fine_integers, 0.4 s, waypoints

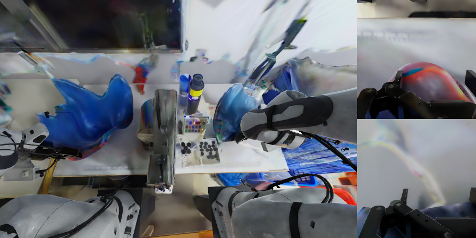R 290 -357 50, -6 5 -100, -35 93 7, 88. L 214 460 82, 2 -27 -96, 0 96 -27, 88. Camera 70 1 718, 46 -3 -89, -3 -100 2
29005,-35682,5003,5507,-30441,-962,8780,21433,46043,8163,-22,30974,-4208,8774

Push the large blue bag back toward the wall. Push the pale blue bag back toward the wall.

32352,-34374,4901,4492,-31051,-695,8780,26964,45582,7872,-45,30266,-3254,8776
